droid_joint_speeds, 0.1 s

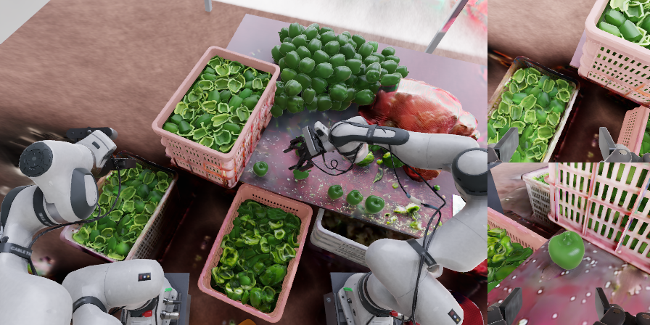R joints -52 61 61 -122 3 147 -111, 529 -140 86, -12 80 -59, 98 20 7, 81. L joints 8 -62 4 -164 -2 127 10, 346 441 390, 45 -2 -89, 2 -100 3, 89. Camera -82 37 1186, 48 1 -88, 0 -100 -1

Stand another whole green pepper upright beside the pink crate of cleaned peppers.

[-0.17, -0.41, -0.05, -0.05, -0.13, -0.24, 0.04, 0.09, 0.00, 0.00, 0.00, 0.00, 0.00, 0.00, 0.00, 0.01]
